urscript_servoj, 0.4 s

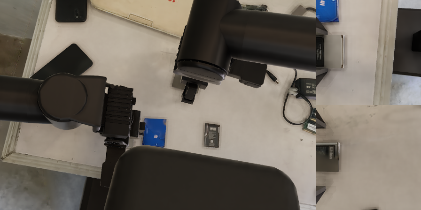R joints -87 -12 106 -95 98 -73 -1, 366 -18 24, 1 1 -100, -100 8 0, 87. L joints -53 53 -95 -133 -41 -1 -81, 221 116 10, -1 0 -100, -10 100 0, 51. Camera 126 47 853, 20 0 -98, 18 -98 3
servoj([-1.5200, -0.2035, 1.8475, -1.6544, 1.7135, -1.2777, -0.0208]) # right
rq_move(47) # right
servoj([-0.9318, 0.9252, -1.6518, -2.3167, -0.7174, -0.0155, -1.4092]) # left
rq_move(133) # left

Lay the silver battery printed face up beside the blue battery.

servoj([-1.5108, -0.1736, 1.8829, -1.6147, 1.7251, -1.2403, -0.0346]) # right
rq_move(159) # left
